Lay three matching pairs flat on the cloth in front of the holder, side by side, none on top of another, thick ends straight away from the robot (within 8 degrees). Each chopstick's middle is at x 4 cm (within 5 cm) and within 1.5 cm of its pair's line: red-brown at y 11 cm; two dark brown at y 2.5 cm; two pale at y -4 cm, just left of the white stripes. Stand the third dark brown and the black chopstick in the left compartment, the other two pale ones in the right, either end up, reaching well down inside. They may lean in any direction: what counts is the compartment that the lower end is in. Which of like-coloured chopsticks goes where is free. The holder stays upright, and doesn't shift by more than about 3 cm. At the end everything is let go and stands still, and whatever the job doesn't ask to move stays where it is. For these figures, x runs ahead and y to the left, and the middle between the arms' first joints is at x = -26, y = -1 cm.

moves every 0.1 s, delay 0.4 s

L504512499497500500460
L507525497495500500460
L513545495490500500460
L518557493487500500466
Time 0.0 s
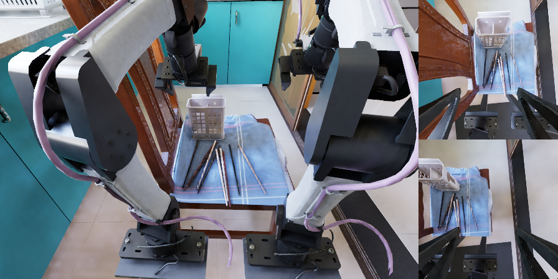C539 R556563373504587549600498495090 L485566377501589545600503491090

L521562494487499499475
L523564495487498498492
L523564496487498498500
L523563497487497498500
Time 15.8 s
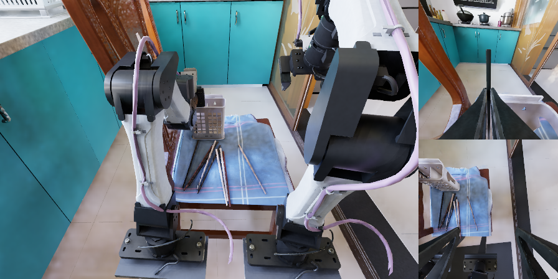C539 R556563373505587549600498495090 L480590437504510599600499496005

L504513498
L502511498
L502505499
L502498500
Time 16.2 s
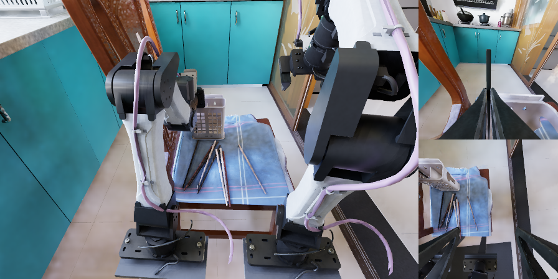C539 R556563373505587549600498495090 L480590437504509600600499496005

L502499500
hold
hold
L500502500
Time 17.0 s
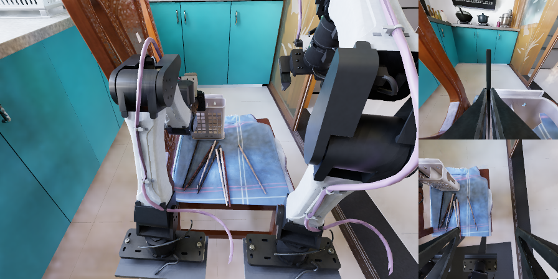C539 R556563373505587549600498495090 L481593436506508599600498494005

L500501500499500500509
hold
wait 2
L499498485496500501500
L498494471492500502500
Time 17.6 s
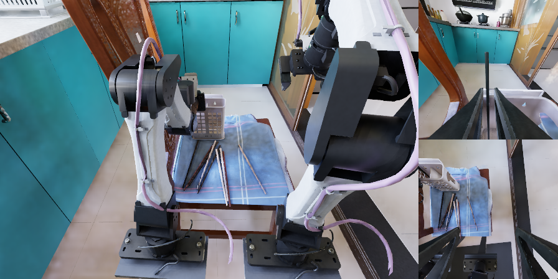C539 R556563373505587549600498495090 L481593436506508599600498494016

L499487449485500503500
L502476436482500504500
L514486433475499503500
L522510433467498504500
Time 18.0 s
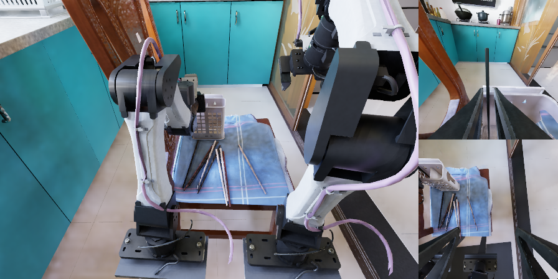C539 R556563373505587549600498495090 L481595434506512599600499494016

L526537438458496504500
L524546441454493505500
L519542444456491505500
L515538446458489505500
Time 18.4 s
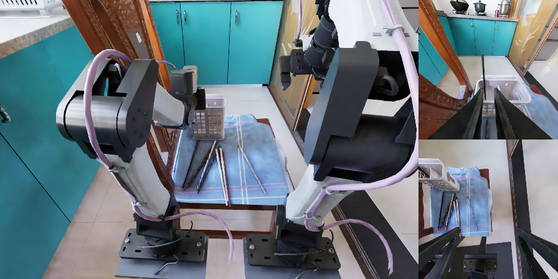C539 R556563373505587549600498495090 L484584416509524597600499491016

L509543452459489505500
L505550457459489506500
L499556464460489505500
L499557471461490502500
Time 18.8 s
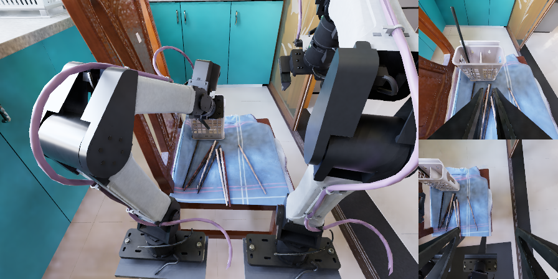C539 R556563373505587549600498495090 L498594400510561579599497490016

L498554479464491500500
L498551485467492499500
L496539490474493498500
L498529492479495498500
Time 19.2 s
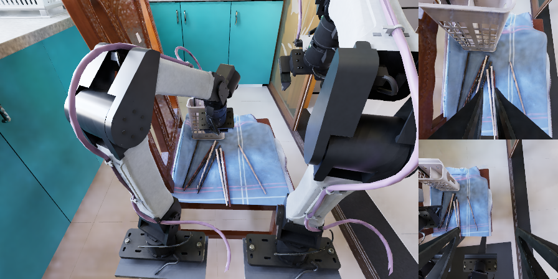C539 R556563373505587549600498495090 L502610390501587549600499499016

L499513493487497499500
L499503495493498499500
L497498495496499500500
L496497497497499501500
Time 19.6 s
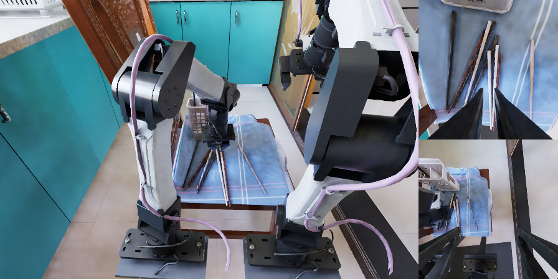C539 R556563373505587549600498495090 L502627387499598518600500507016

L495497497498499502500
L495497498
L496497499
L496498500
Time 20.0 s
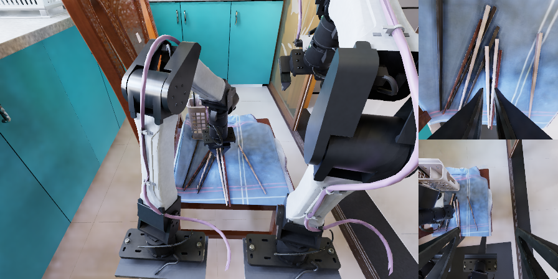C539 R556563373505587549600498495090 L503630386501599512600498508016

L497499500
L498500500
hold
hold
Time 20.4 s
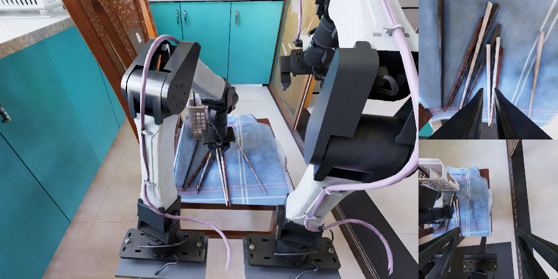C539 R556563373505587549600498495090 L502629385500600510600499508016

hold
hold
hold
hold
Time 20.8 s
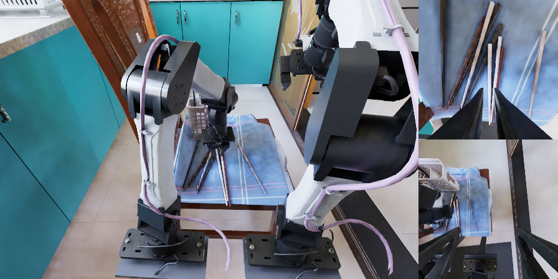C539 R556563373505587549600498495090 L502629385500600509600499509016

hold
L500514499
L499529499
L498534497
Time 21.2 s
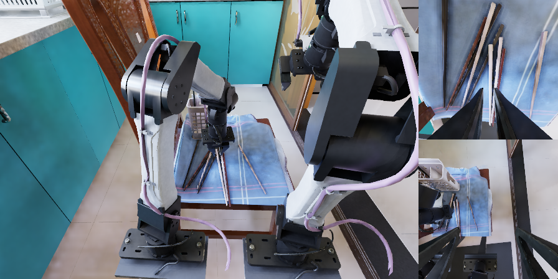C539 R556563373505587549600498495090 L502629385499600510600500509016

L498533497
L500522499
L501515502
L500510501
L499510498
L498509496
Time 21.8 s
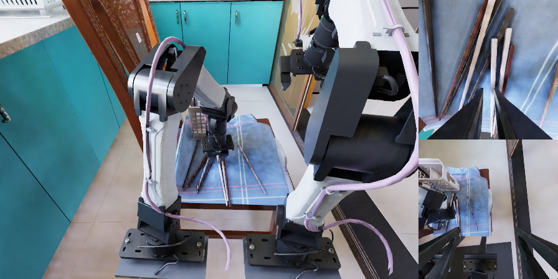C539 R556563373505587549600498495090 L501637384498600508600501509016

L497507495
L497507494
L497507494
L497506495
